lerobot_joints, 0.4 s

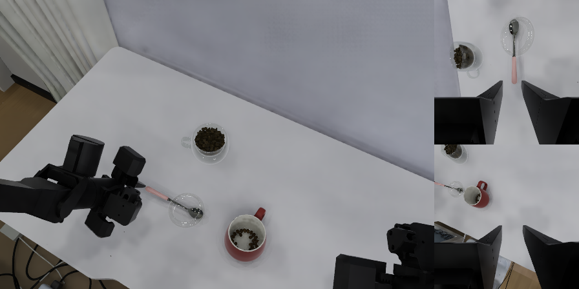R joints 16 97 75 -51 -11 -3, 348 -167 281, 24 27 -93, 36 -92 -17, 29. L joints 8 102 31 14 18 101, 339 294 105, 55 -24 -80, -81 7 -58, 26. Camera 162 -6 823, 44 25 -86, 49 -87 0
{"right_j1.pos": 15.5, "right_j2.pos": 96.6, "right_j3.pos": 75.0, "right_j4.pos": -50.7, "right_j5.pos": -11.4, "right_j6.pos": -2.7, "right_grip.pos": 34, "left_j1.pos": 8.3, "left_j2.pos": 101.8, "left_j3.pos": 30.8, "left_j4.pos": 13.6, "left_j5.pos": 18.3, "left_j6.pos": 101.1, "left_grip.pos": 30}

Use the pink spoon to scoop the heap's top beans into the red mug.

{"right_j1.pos": 15.5, "right_j2.pos": 96.6, "right_j3.pos": 75.0, "right_j4.pos": -50.7, "right_j5.pos": -11.4, "right_j6.pos": -2.7, "right_grip.pos": 34, "left_j1.pos": 16.2, "left_j2.pos": 85.8, "left_j3.pos": 32.9, "left_j4.pos": -6.0, "left_j5.pos": 21.2, "left_j6.pos": 105.5, "left_grip.pos": 30}
